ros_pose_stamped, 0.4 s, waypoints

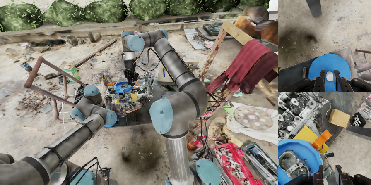R 526 43 330, -39 2 -92, -74 -61 30, 28. L 406 263 119, 0 0 -100, 34 94 0, 21. Camera -43 26 924, 63 -4 -77, -8 -100 -2
right_pose: {position: {x: 0.5263, y: 0.0434, z: 0.3297}, orientation: {x: 0.879, y: -0.435, z: -0.181, w: 0.078}}
right_gripper: {position: 0.0278}
left_pose: {position: {x: 0.4058, y: 0.2630, z: 0.1192}, orientation: {x: 0.173, y: 0.985, z: -0.001, w: 0.000}}
left_gripper: {position: 0.0205}

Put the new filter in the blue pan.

right_pose: {position: {x: 0.5011, y: 0.0078, z: 0.3392}, orientation: {x: 0.879, y: -0.435, z: -0.180, w: 0.078}}
right_gripper: {position: 0.0276}
left_pose: {position: {x: 0.4058, y: 0.2630, z: 0.1192}, orientation: {x: 0.172, y: 0.985, z: -0.001, w: 0.000}}
left_gripper: {position: 0.0201}
